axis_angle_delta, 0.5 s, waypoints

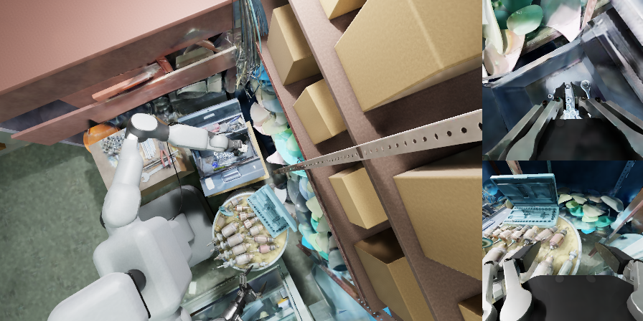R 300 -323 133, 79 22 -58, 25 -97 -3, 100. L 517 276 -93, 37 -21 -90, -50 -87 -1, 11. Camera 427 138 1230, 3 7 -100, 90 -44 0

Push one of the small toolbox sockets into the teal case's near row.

left position: -3.6 -2.1 14.0; rotation: 0.17 0.17 -0.97 10.6; gripper: 0.3
